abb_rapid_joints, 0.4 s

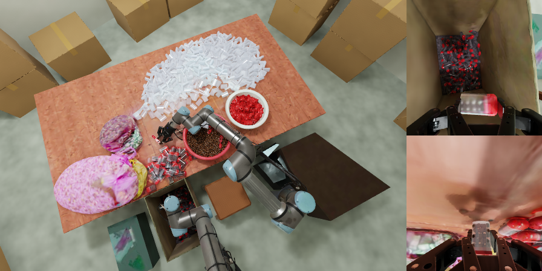R joints 94 -11 22 -110 -35 -81, 899 101 33, 3 82 -57, -100 3 -1, 36. L joints 69 -77 122 -135 -78 1, 508 309 46, 8 19 -98, 37 91 21, 64. Camera 419 96 1349, 22 -19 -96, -66 -75 0
T_ROB_R: MoveAbsJ [93.7,-11.3,22.4,-109.6,-35.3,-80.8], vmax, fine, tool0;
T_ROB_R: g_MoveTo 36.5;
T_ROB_L: MoveAbsJ [68.8,-77.4,122.0,-134.6,-77.9,1.0], vmax, fine, tool0;
T_ROB_L: g_MoveTo 63.9;

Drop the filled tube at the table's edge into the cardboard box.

T_ROB_R: g_MoveTo 11.5;
T_ROB_L: MoveAbsJ [68.8,-77.5,122.0,-134.6,-77.9,0.9], vmax, fine, tool0;
T_ROB_L: g_MoveTo 87.6;
